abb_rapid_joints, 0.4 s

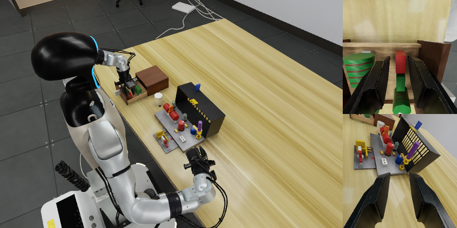R joints -1 -48 -1 17 23 -29 70, 266 -175 120, 44 84 -32, 87 -30 41, 27. L joints -21 87 -52 7 -17 -4 -58, 203 280 39, 3 -25 -97, -100 -7 -1, 24. Camera -16 -480 790, 33 56 -76, 86 -51 0
T_ROB_R: MoveAbsJ [-1.1,-48.4,-0.6,16.5,23.3,-29.1,70.3], vmax, fine, tool0;
T_ROB_R: g_MoveTo 27.1;
T_ROB_L: MoveAbsJ [-21.1,86.9,-51.6,7.4,-16.7,-3.5,-57.8], vmax, fine, tool0;
T_ROB_L: g_MoveTo 23.8;

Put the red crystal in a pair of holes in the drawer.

T_ROB_R: g_MoveTo 27.4;
T_ROB_L: MoveAbsJ [-21.4,87.9,-51.4,7.0,-17.3,-3.8,-58.9], vmax, fine, tool0;
T_ROB_L: g_MoveTo 24.4;
